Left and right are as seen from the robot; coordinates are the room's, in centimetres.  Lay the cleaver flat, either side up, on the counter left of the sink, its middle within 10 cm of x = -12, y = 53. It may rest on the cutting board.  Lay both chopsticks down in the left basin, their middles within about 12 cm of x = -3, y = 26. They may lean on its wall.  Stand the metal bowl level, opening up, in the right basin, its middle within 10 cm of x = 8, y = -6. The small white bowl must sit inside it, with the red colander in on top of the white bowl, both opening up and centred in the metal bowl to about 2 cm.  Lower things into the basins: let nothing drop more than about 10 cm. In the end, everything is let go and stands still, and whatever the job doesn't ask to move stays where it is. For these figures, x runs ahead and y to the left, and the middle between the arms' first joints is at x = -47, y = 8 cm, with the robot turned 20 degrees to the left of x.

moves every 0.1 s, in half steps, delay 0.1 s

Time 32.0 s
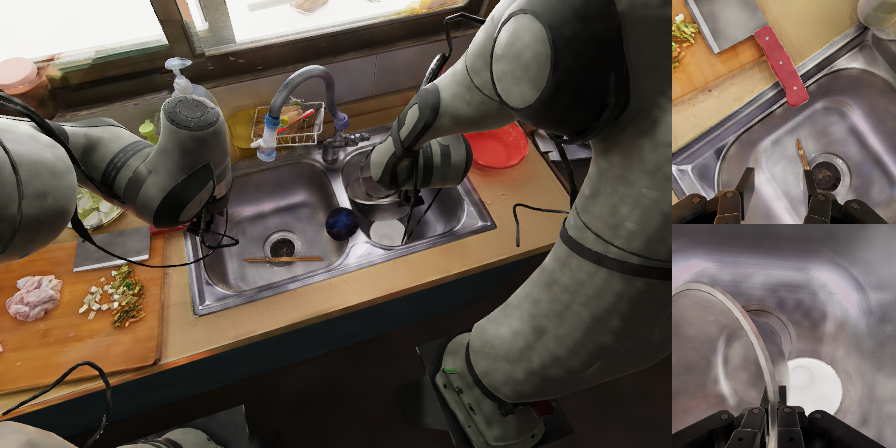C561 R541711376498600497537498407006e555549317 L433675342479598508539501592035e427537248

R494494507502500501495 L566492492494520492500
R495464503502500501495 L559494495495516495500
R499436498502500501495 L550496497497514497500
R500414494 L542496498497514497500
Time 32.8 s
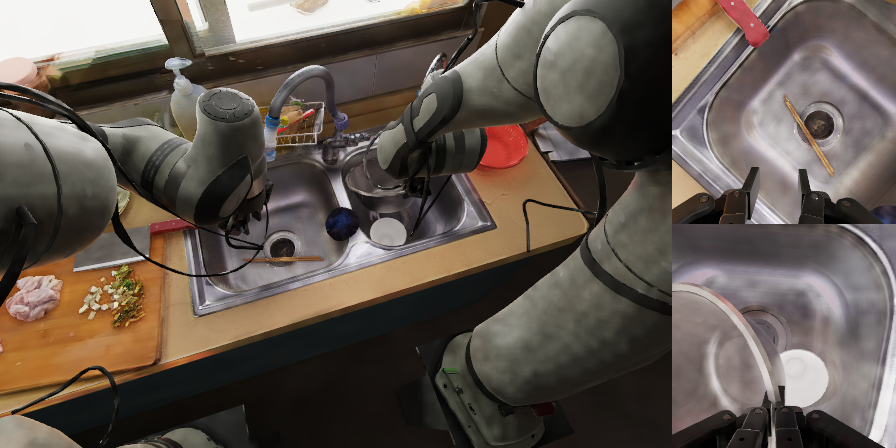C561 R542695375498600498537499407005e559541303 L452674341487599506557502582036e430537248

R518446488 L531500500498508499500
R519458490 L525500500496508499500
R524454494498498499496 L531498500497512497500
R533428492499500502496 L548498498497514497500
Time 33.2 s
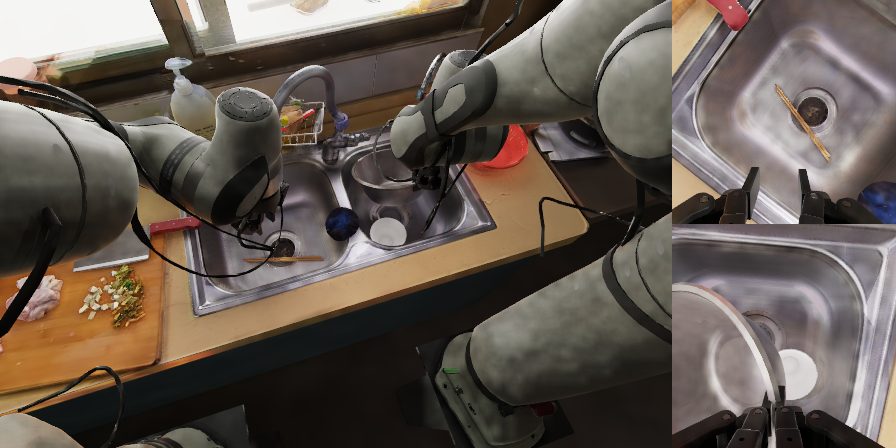C561 R546685374497600498537500407005e563537293 L458674341489599506562502578036e432537249

R521446491 L530500497499508498500
R523460490500498500496 L527500499499506498500
R531458493500496500496 L533498500499510498500
R545434495502494501496 L548500500499514498500
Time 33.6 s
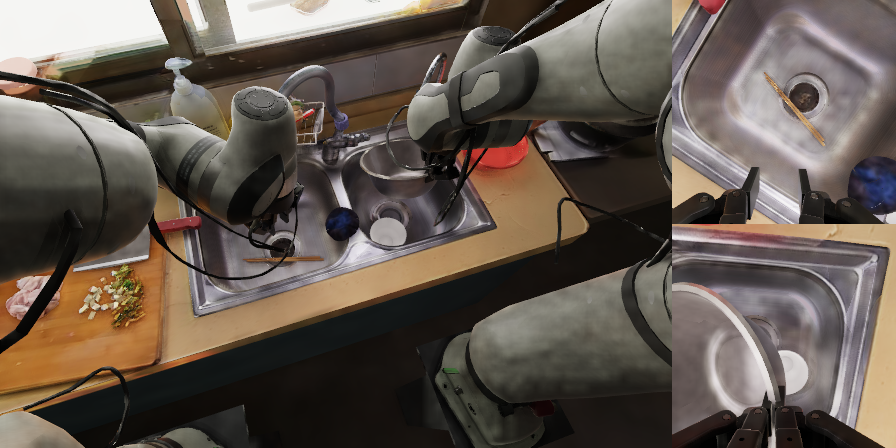C561 R552673373496600498538500408005e568535281 L467673340492600505568502573036e434538250

R531452493 L531500500498508499500
R533470494502494501496 L527500501496508499500
R544474497504488501496 L537498501497512497500
R558460499505488503496 L549500500497514497500
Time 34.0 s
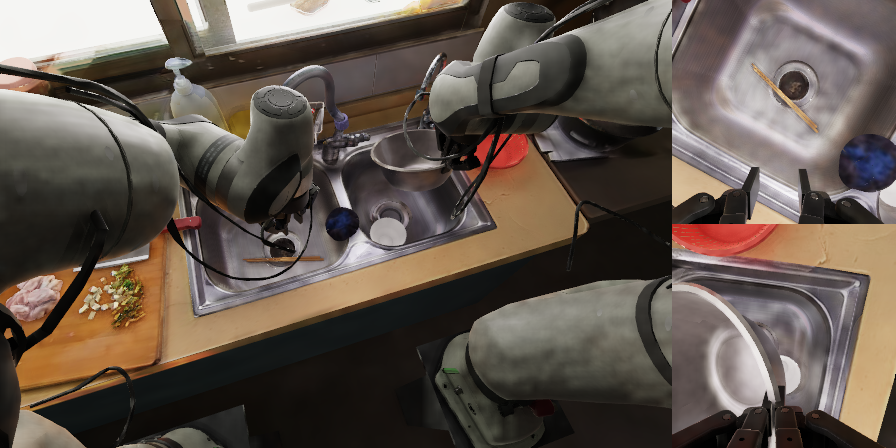C561 R558666372495600500543502410005e571534273 L473674340493600505573502568036e436539252

R557464494503486503496 L556504500496516499500
R556476498504484501496 L561502503496518499500
R567484505506482502496 L571502506497518497500
R567484505508478502496 L568506507498516499500
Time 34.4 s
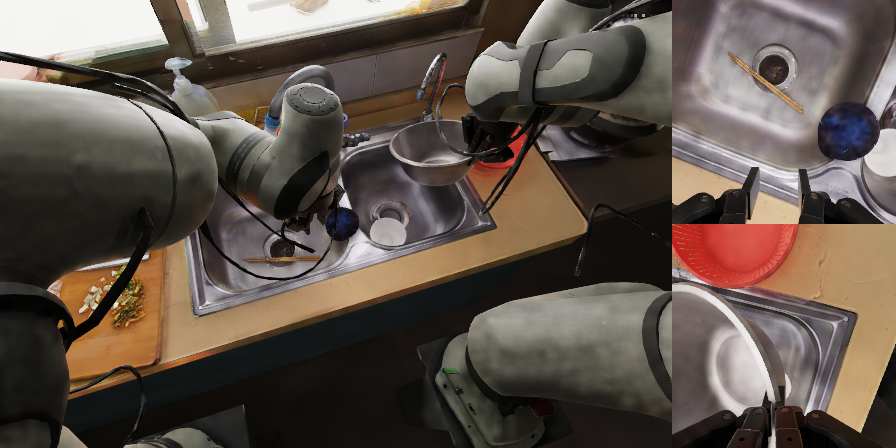C561 R571660373493600503553506415005e574534267 L486674341495600503581502558036e441540255

R567488503506478502496 L563508512498516499500
R565492502506480502496 L564508515498518501500
R567492505506478502496 L566510517498516501500
R567494505508478502496 L565510519498514501500
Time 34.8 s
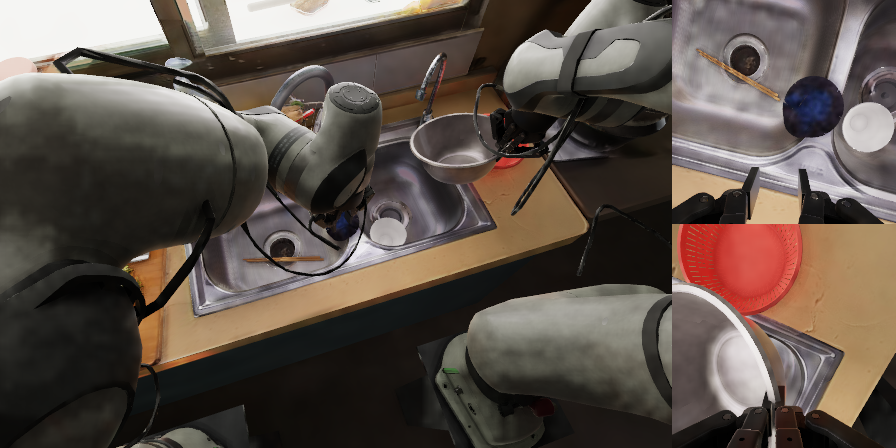C561 R587657374491599507567511427005e577535266 L501676343496600502589503546036e448545261

R566494507505478503496 L562512522499514504500
R566494507507478504496 L559512526499514504500
R566492509505478503496 L559516528500514506500
R564492508506480502496 L558516530500512506500
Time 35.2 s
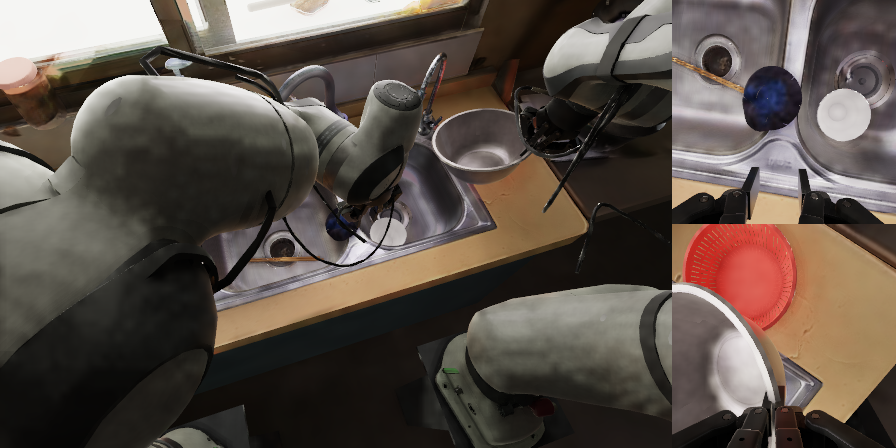C561 R599656375488599510577515438005e579535267 L513679347494600502592504538036e454551267

R562494508505480503496 L557518533502512507500
R564494508507478504496 L557518535502510507500
R564494506507478504496 L553520536502510509500
R564492506505478503496 L553522536502510509500
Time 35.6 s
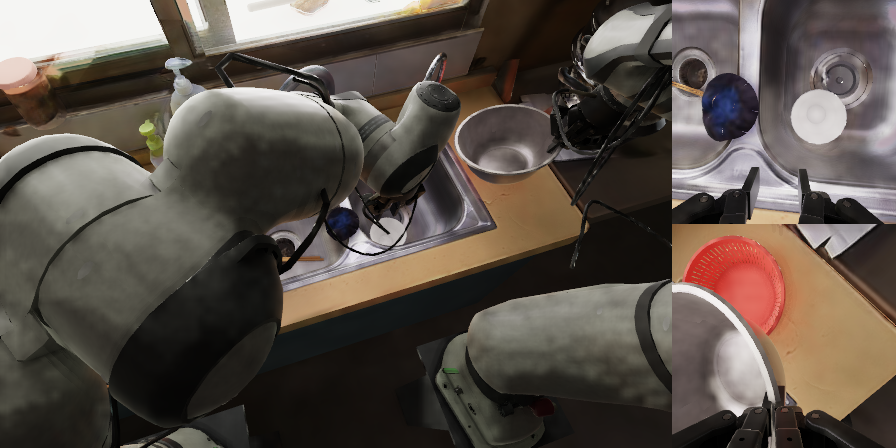C561 R613654377485598513585519452005e581535271 L525684353490599504595508530036e462560273

R563494506505478503496 L553528536502510507500
R566494509505478503496 L549532533502508507500
R562494508507480504496 L543540532500508506500
R558494509505480503496 L542544529501506504500
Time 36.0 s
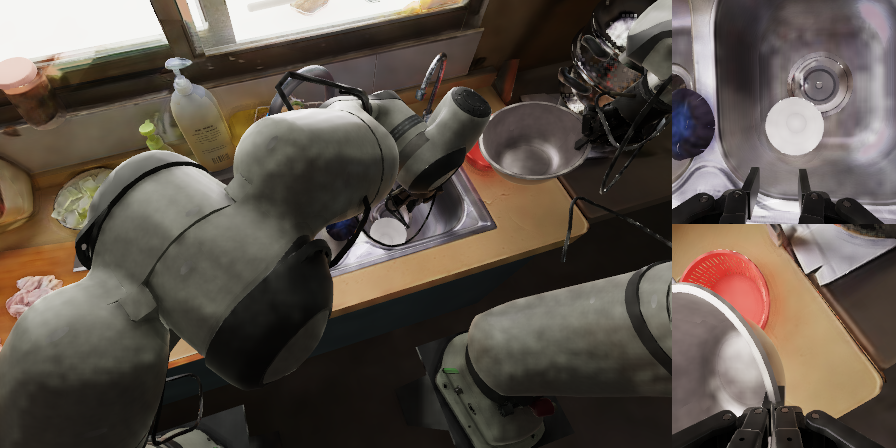C561 R629653378481597515592523469005e581536279 L537692360486599506597513523036e471574279

R544494505506484502496 L532552527501504502500
R534496505503488503496 L525556523501504502500
R514498502501494502496 L516560517
R506500500 L511558513
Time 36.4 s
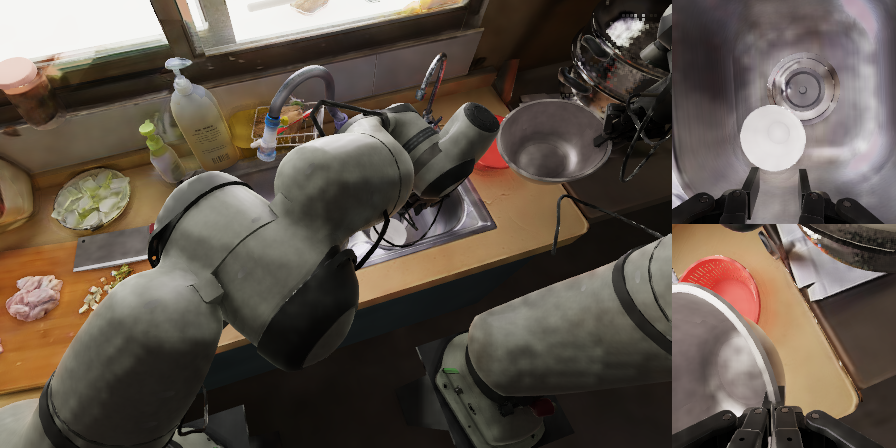C561 R636652379479596516594525478005e581536285 L542703364485599507597514520036e476585283

L504534507
L506526510
L504524507
L502536507
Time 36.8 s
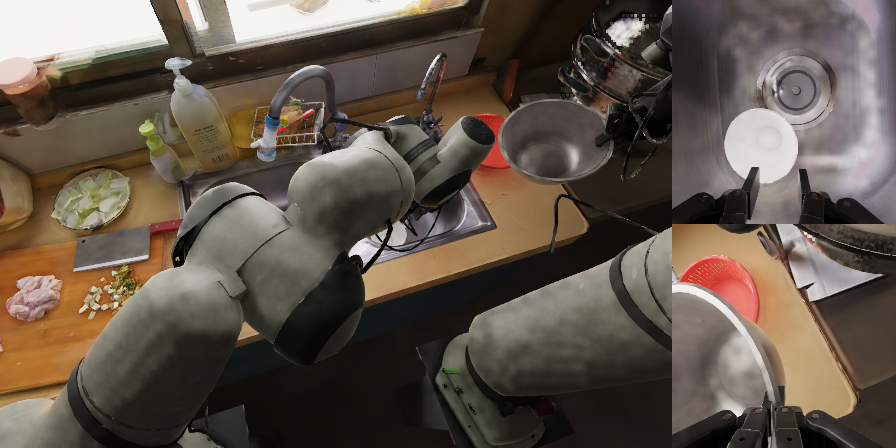C561 R636652379478596516594525478005e581536286 L543712365484599507597514520036e478593285

L503530505
L504516507
L502510507
L501514504
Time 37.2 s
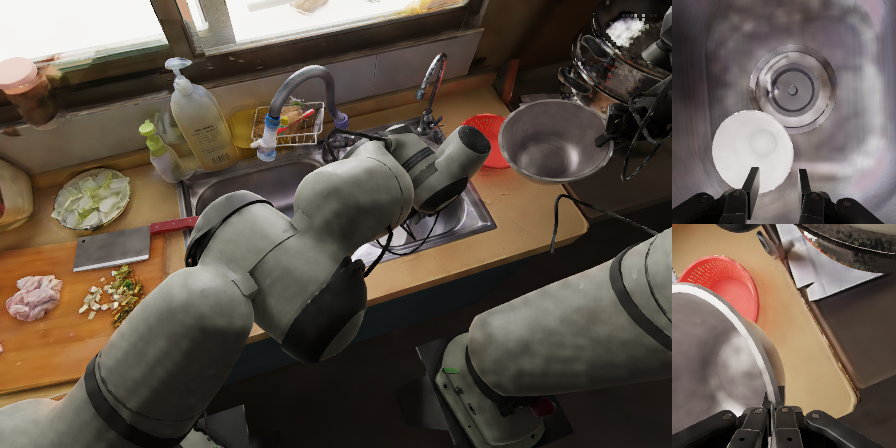C561 R636652379478596516594525478005e581536286 L544717366485599507597514520036e479598286

L501514504
L501510504
L503510505
L501508504
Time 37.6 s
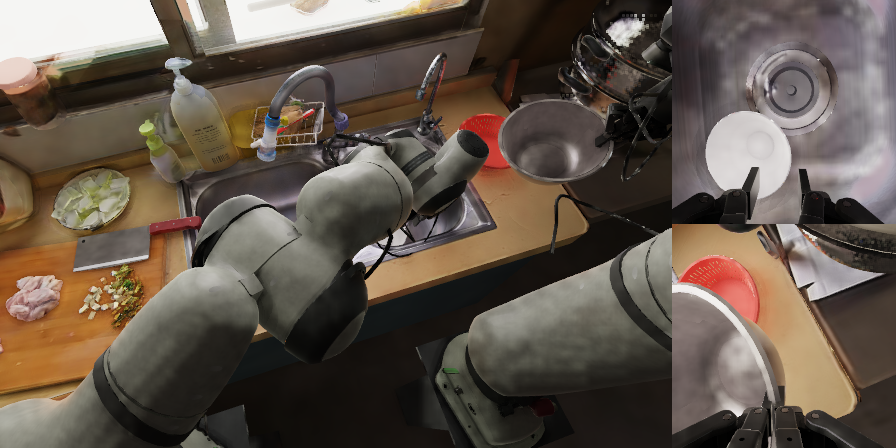C561 R636652379478596516594525478005e581536286 L544720366484599507597514520036e479601286

L501504504
L499498504
L499496504
L499496504
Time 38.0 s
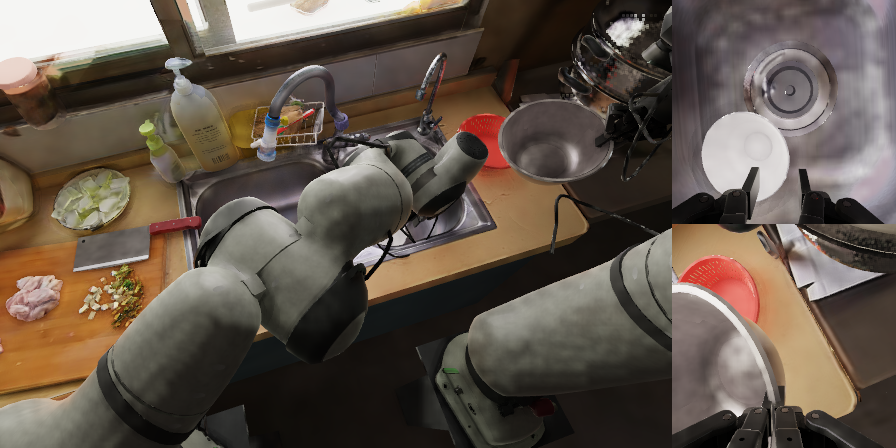C561 R636652379478596516594525478005e581536286 L545721366484598508597514520036e479602286

L499496504
L499496504
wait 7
L498528499
L498554499
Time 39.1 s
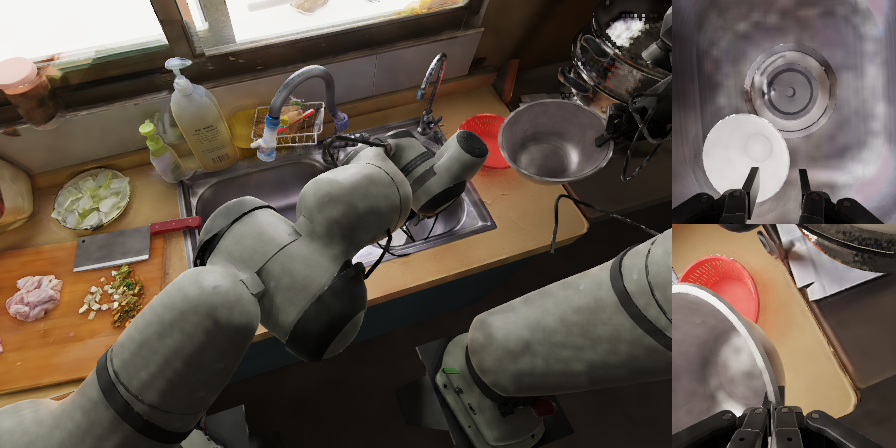C561 R636652379478596516594525478005e581536286 L544721366484598507597514520036e479603287

L498566501
L498554506
L496538507
L497538505
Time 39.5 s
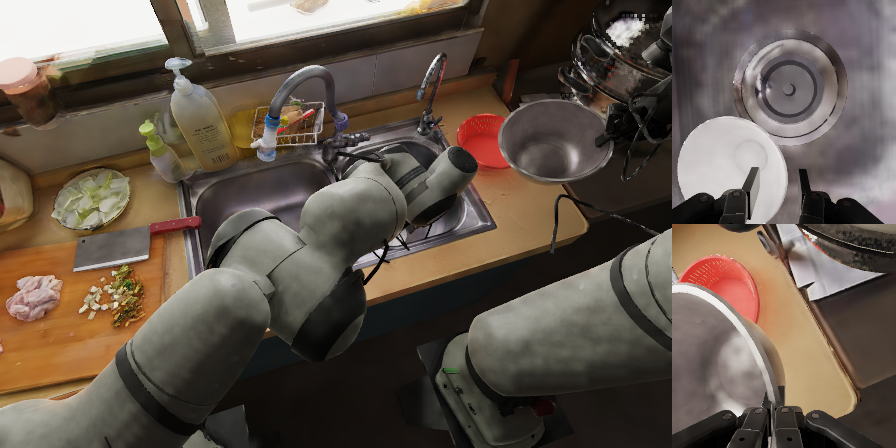C561 R636652379478596516594525478005e581536286 L543734367484598507597514520036e480612287

L498526501500500500464
L501508502500500500464
L503494503500500500466
L500496500500500500476
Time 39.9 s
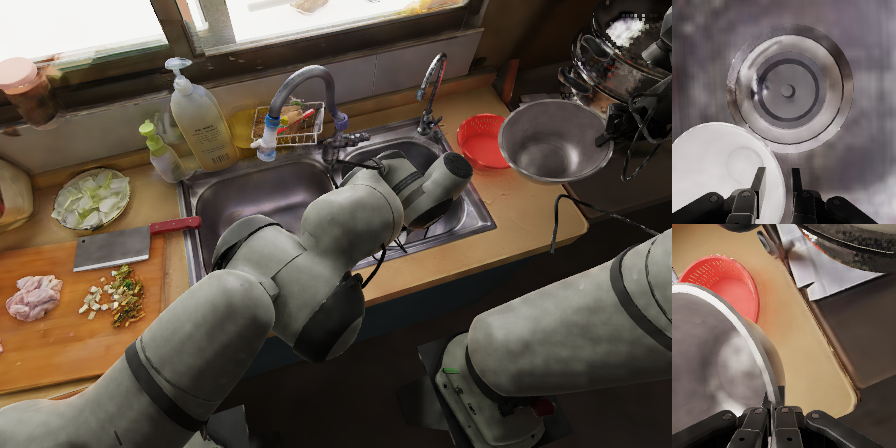C561 R636652379478596516594525478005e581536286 L543737367484598507597514521015e480615288

L501502498500502500485
L501506498500502500489
L501508498500500500489
L501508498500500500489
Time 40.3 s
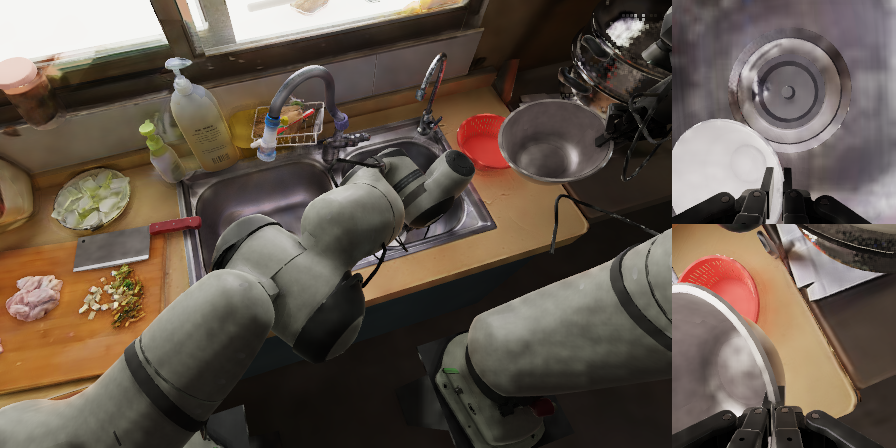C561 R636652379478596516594525478005e581536286 L543736367484598507597515520010e480615288

L501508498
L501508498
L501508498
L501508498
L501464504
L503418511
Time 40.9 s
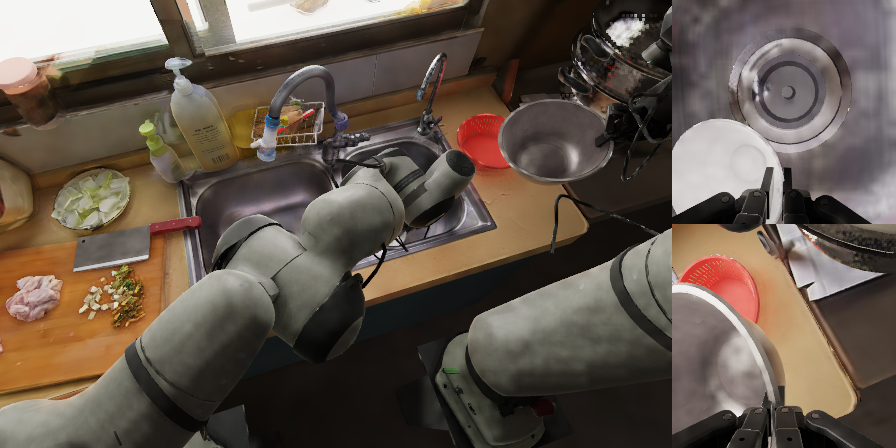C561 R636652379478596516594525478005e581536286 L543735367484598507597515520009e479611288

L498382508500500500491
L488380497500500500495
L486392490500500500495
L486392492
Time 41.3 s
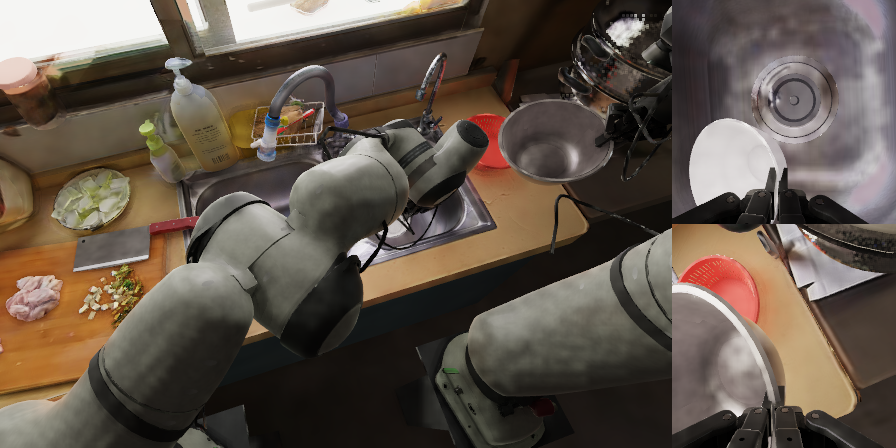C561 R636652379478596516594525478005e581536286 L542711368484598508597514520004e477596286

L487386495
L486386492
L487404493
L489420493e491452477
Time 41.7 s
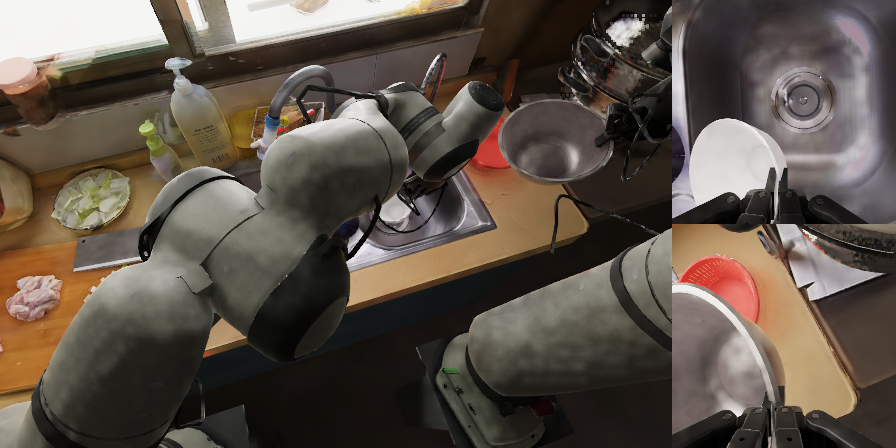C561 R636652379478596516594525478005e581536286 L540688368484598508597514521004e473582283

L493460496e500476485
L497488495
L499504498
hold
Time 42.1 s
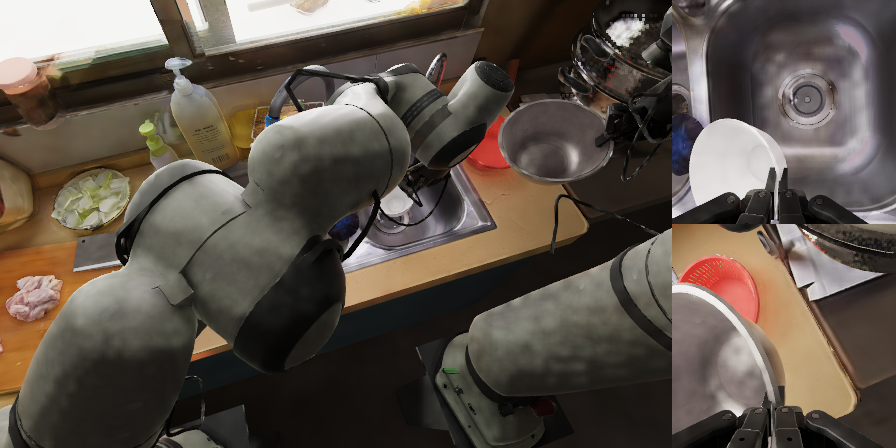C561 R636652379478596516594525478005e581536286 L540684367484598508597514520004e473577281

L499494502
L501496498
hold
hold
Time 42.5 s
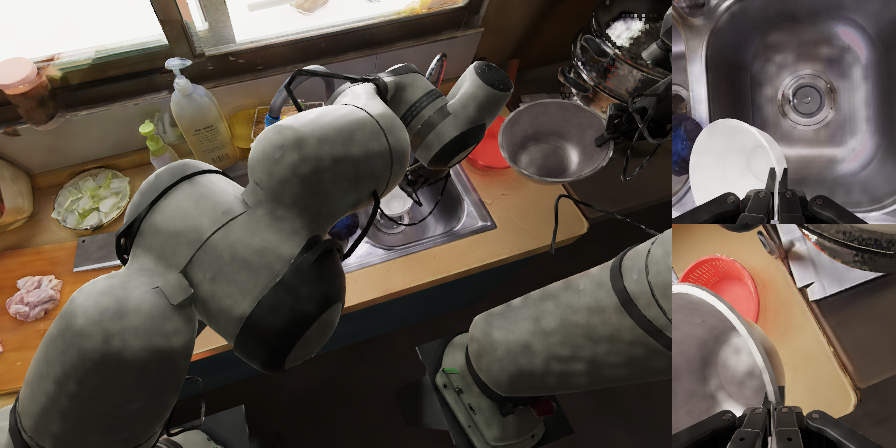C561 R636652379478596516594525478005e581536286 L540683367484598508597514520004e472577281

hold
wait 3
R475502500 L475486493500514500496
R451506500 L454474486500526500496
R430510500500500500496 L437464482502528501496
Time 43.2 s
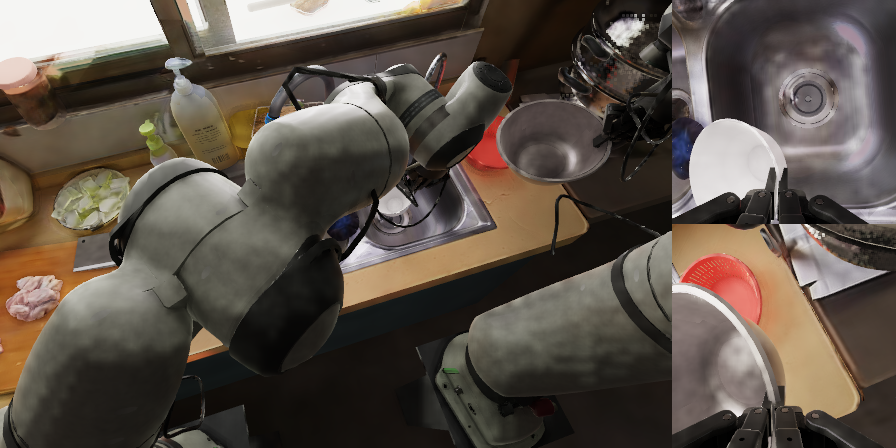C561 R633652379478596515594525478005e581536285 L537682366484598508598515513004e471574280

R432514499498500499496 L439468480502530501496
R434514499 L444478477502532501496
R434512501499500502496 L442480477502534501496
R434510499 L438482476504534501496
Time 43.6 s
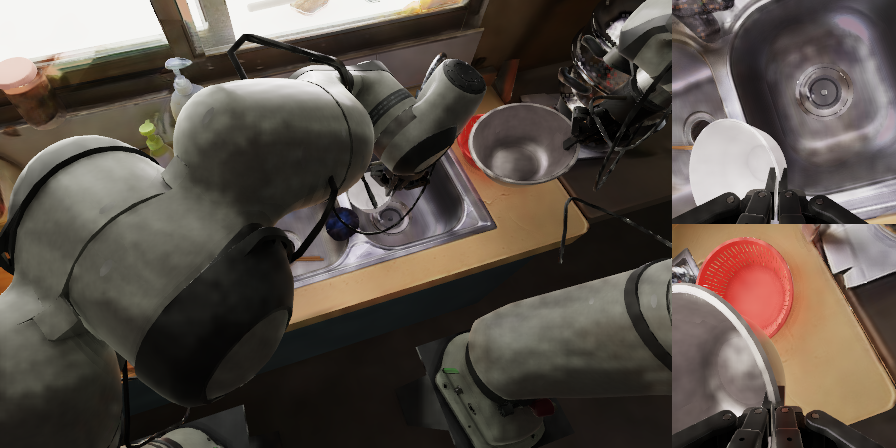C561 R618655379477596514594526478005e581535278 L524675362486598513598516491004e462560274

R434510499 L439484474504536501496
R432510501498500499496 L440490470502538501496
R432512501 L442492470502536499496
R435512502 L442496470502536499496
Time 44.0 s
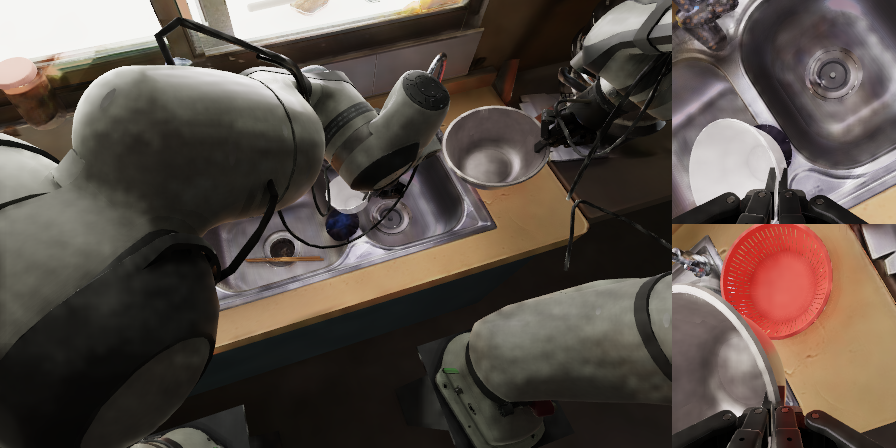C561 R602657379476596512594527478005e581535273 L510672356489598518591517462004e451549266

R434512499499500502496 L442498468502538501496
R432514499 L444498469502538501496
R434512501 L443498471504538501496
R431516503499500502496 L444500469504538501496
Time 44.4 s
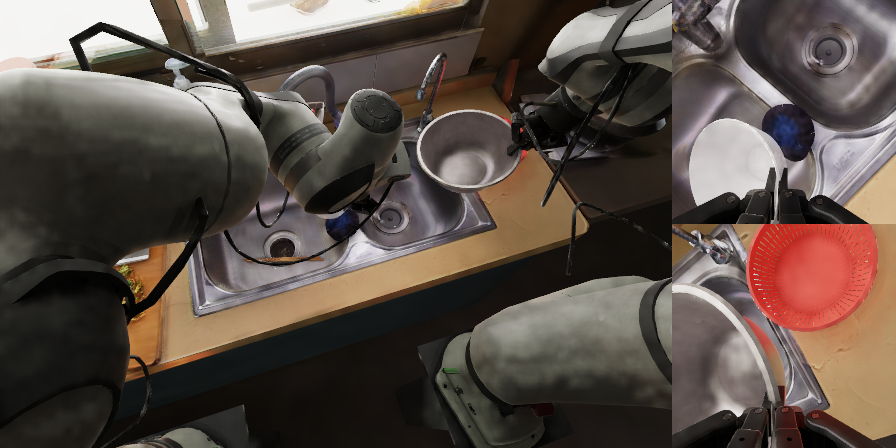C561 R590659379475596511594527478005e580535272 L499671351494598521579518441004e444543259

R432520499 L444500467502538501496
R439528503 L444496469502538501496
R441534503499502502496 L444496469502536499496
R443544504499504504496 L455498474502530499496
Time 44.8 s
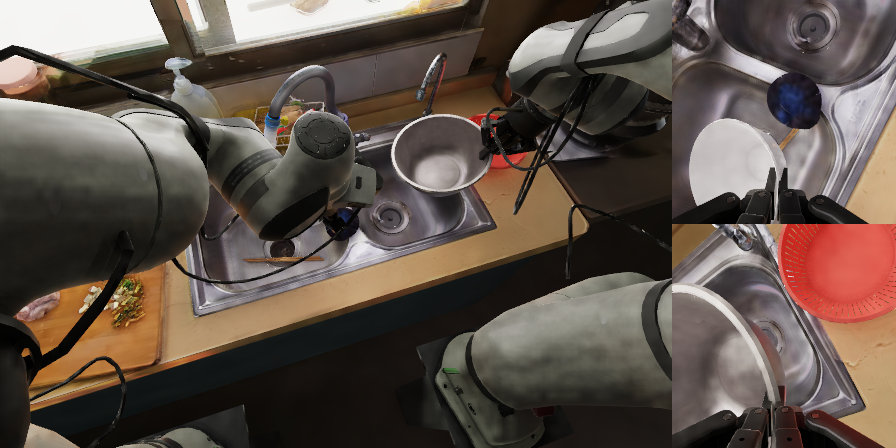C561 R574664378473596510593529478005e578535275 L485671343499597524556520420004e436538250

R449548505 L464500480500526500496
R460558504501504502496 L486498492500514500496
R467562502501504504496
R481568503503504505496 L506498502
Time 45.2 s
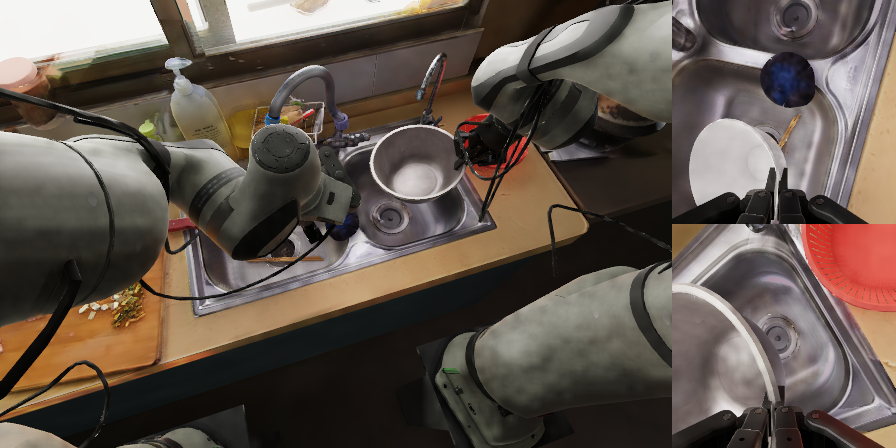C561 R565675378471595511592531476005e573536284 L480671341502597524548520414004e433537246

R488570505503506503496 L504500501
R492572506501506502496
R490572506501506502496
R488570505503510505496
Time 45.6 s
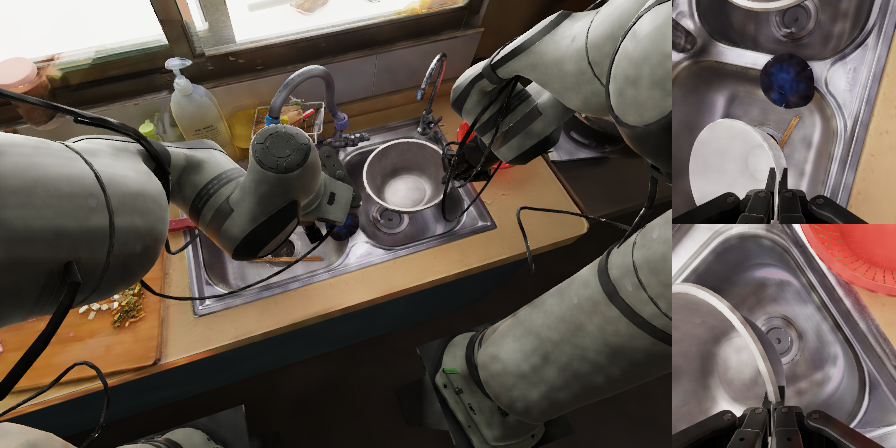C561 R562688378469594512590533473005e565538297 L480671341502597524547520414004e433537246

R487570503503516503496
R485570500501520502496
R481568501501524502496
R478570498502528501496
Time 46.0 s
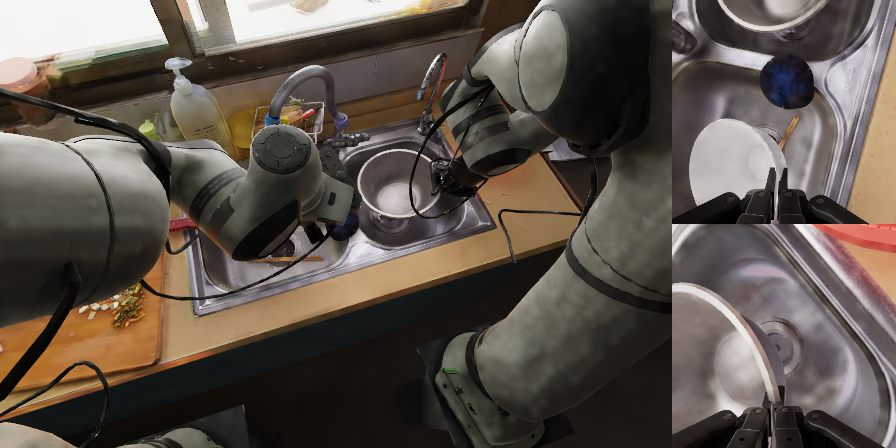C561 R558703378468593517584537460005e556546311 L480671341503597524547520414004e433537246

R480568499504530501496
R480564499502528501496
R486556498502524501496
R490544499502518501496
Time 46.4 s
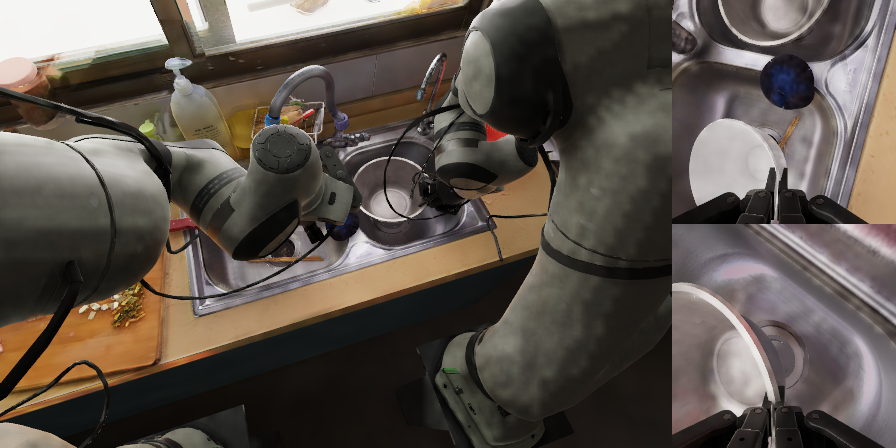C561 R554716378471592525573538444005e549553320 L480671341502597524547520414004e433537246

R492536498502510499496
R496530499501506498496
R499526498
R501518496500504500496
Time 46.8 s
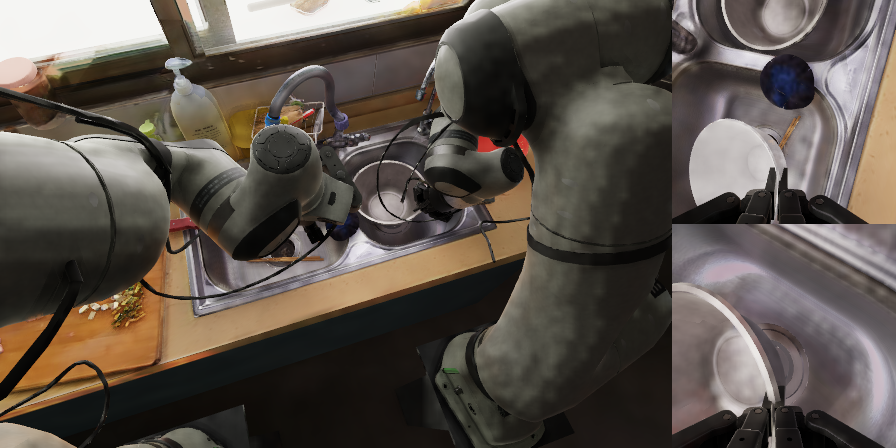C561 R552721378473592527570538440005e546558324 L480671341502597524547520414004e433537246

R503516497
R503518497
R502520499
R502520499
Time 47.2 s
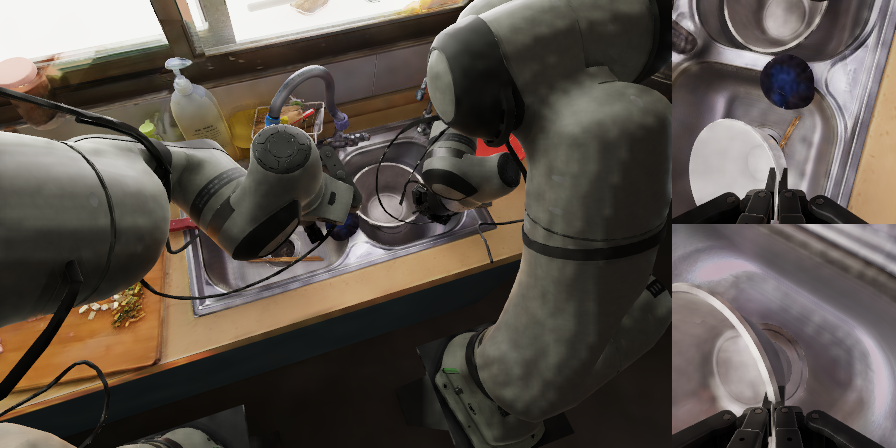C561 R552724378472592528569539440005e545559326 L480671341502597524547520414004e433537246

R502516499
R503512497498500499526
R503510497498500499526
R503506497500500500525
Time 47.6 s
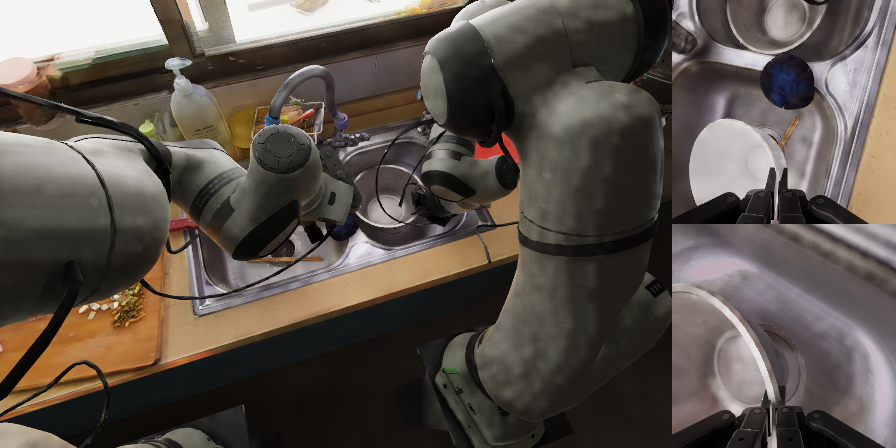C561 R552726378472592528570539440010e544561327 L480671341502597524547520414004e433537246

R503506495500500500515
R503506495498500499507
R505506495
R503506495
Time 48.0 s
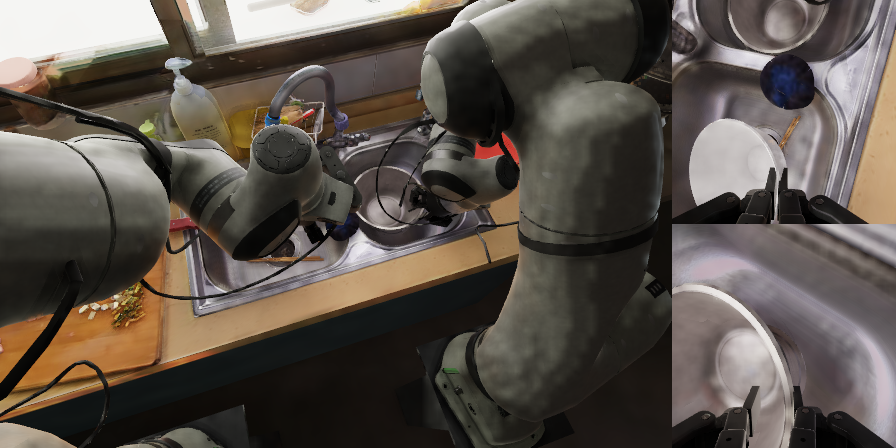C561 R552726378472592527570539440030e544561328 L480671341502597524547520414004e433537246

R503506495
R503506495
R503506495
R503506495
R503504497
R503504497
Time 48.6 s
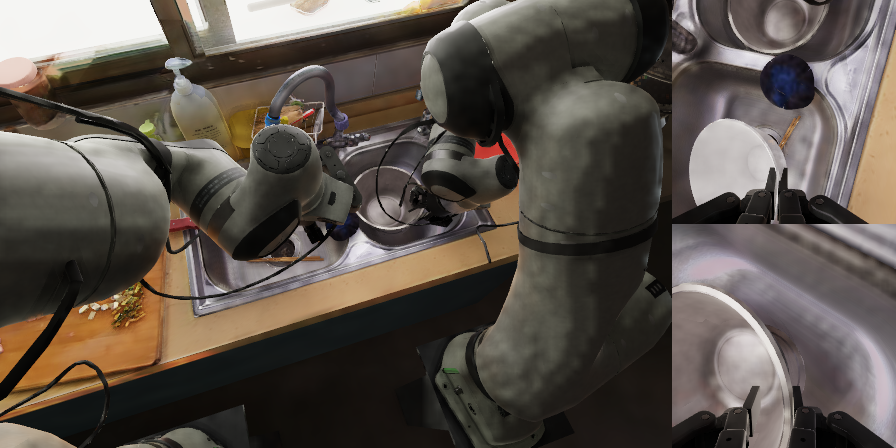C561 R552726378472592527570539440030e544561328 L480671341502597524547520414004e434537246

R503502497
R503502497
R501502496
R503502497
R503502497
R501502496
R503502497
R503502497
R509474490501496498500 L516500510
R516444486501490496500 L532500519500504500496
R522426481499490498500 L542502521500506500496
R500500500500500500500 L500500500500500500496
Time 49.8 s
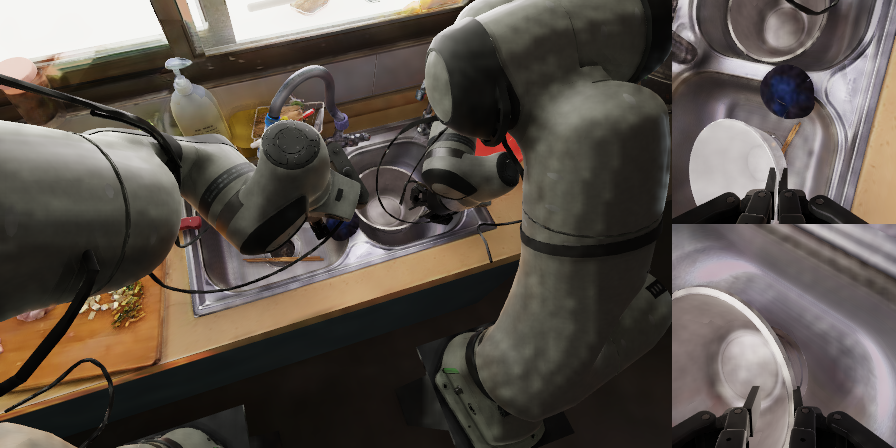C561 R553724377472593525573537443030e545561327 L486671344503597524545520413004e435537248

R500500500500500500500 L500500500500500500496
R497550489497492497500
R499514498 L514500504
R501482502
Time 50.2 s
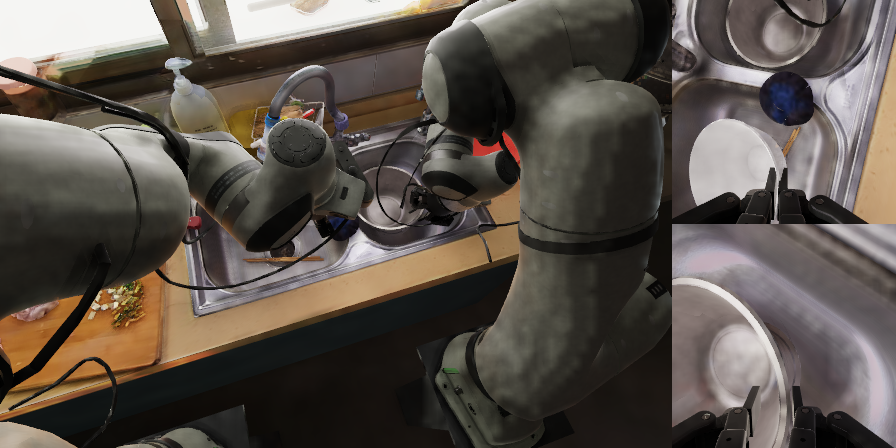C561 R553725378472593525573537443030e545561328 L486672344504597524545520413004e436538249

R502492499 L496498499
hold
hold
hold
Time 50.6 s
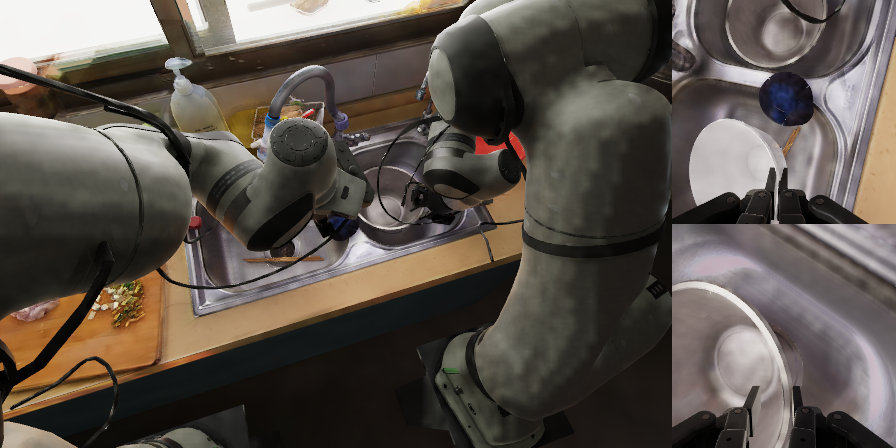C561 R553724378472593525573537443030e545560326 L486671344503597524545520413004e436538249

hold
R500496500490500489500
R502494499483500477500
R498468499481502477500
R492444498488502484500
R505424497493500494500
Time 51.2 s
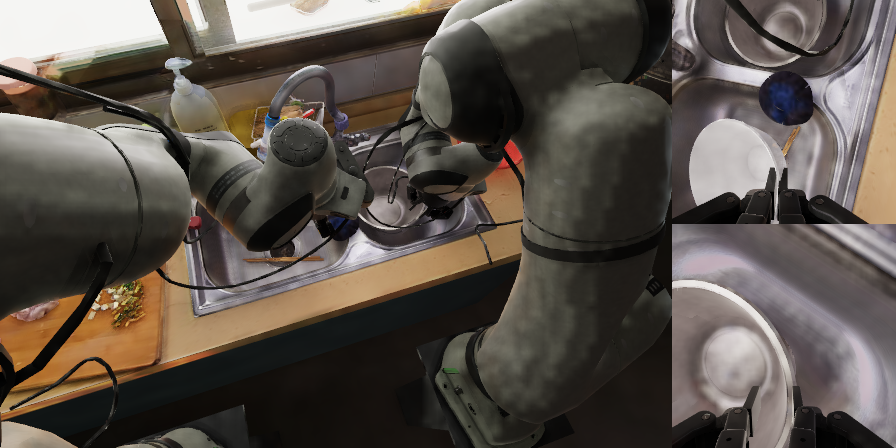C561 R553721378485598516577522440030e543558323 L486671344503597524545520413004e436538249

R505422495
R502430494
R504432493500490500500
R510430494502482501500
